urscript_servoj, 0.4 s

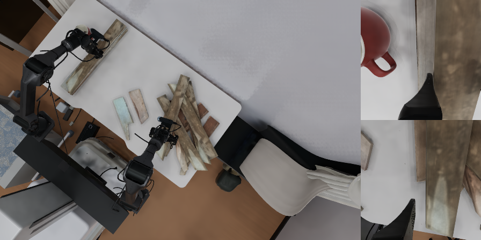R joints 10 118 -58 -1 34 -5, 321 -244 107, -2 -1 -100, 31 -95 1, 99. L joints 6 141 -105 2 56 3, 470 348 98, 0 1 -100, -1 -100 -1, 61. Camera 356 -325 1443, 7 5 -100, 59 -81 0
servoj([0.1750, 2.0625, -1.0136, -0.0190, 0.5950, -0.0953]) # right
rq_move(2) # right
servoj([0.1050, 2.4621, -1.8289, 0.0391, 0.9800, 0.0563]) # left
rq_move(100) # left

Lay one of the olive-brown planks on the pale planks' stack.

servoj([0.1814, 2.0631, -1.0135, -0.0419, 0.5785, -0.0655]) # right
rq_move(1) # right
servoj([0.1414, 2.4913, -1.8757, 0.0504, 1.0136, 0.1254]) # left
rq_move(203) # left
